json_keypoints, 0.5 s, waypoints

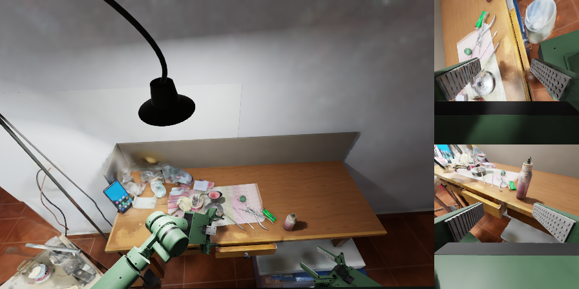R 362 -331 74, 72 48 -50, 56 -83 0, 85. L 450 -5 88, 26 -50 -83, -91 17 -39, 85. Base. Camera 111 -1 903, 71 0 -70, -1 -100 -1
{"right": {"points": [276.2, -388.3, 134.3, 333.1, -287.0, 73.8, 391.7, -374.3, 74.1]}, "left": {"points": [418.6, 54.6, 186.8, 402.4, 3.3, 67.4, 497.7, -14.2, 108.3]}, "base": [0.0, 0.0, 0.000]}

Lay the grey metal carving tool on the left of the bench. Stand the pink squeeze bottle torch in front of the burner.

{"right": {"points": [276.2, -388.1, 134.2, 333.1, -286.8, 73.7, 391.7, -374.1, 74.0]}, "left": {"points": [418.6, 54.4, 187.1, 402.5, 3.1, 67.6, 497.8, -14.4, 108.5]}, "base": [24.4, -1.1, -0.003]}
